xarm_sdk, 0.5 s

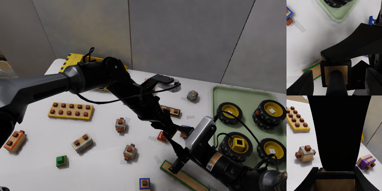R 283 -17 163, 54 82 -20, 81 -45 38, 31. L 286 -3 185, -5 -68 -73, -60 -57 57, 51. Camera -20 -9 693, 61 14 -78, 22 -97 0
right.set_servo_cartesian([282.6, -17.2, 163.1, 117.5, -64.8, 121.2])
right.set_gripper_position(261)
left.set_servo_cartesian([285.5, -2.9, 185.2, 142.2, -22.2, -30.2])
left.set_gripper_position(433)

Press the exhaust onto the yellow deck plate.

right.set_servo_cartesian([283.2, -16.8, 163.8, 117.2, -64.8, 121.5])
right.set_gripper_position(0)
left.set_servo_cartesian([283.6, -11.9, 172.0, 142.2, -21.8, -29.8])
left.set_gripper_position(435)
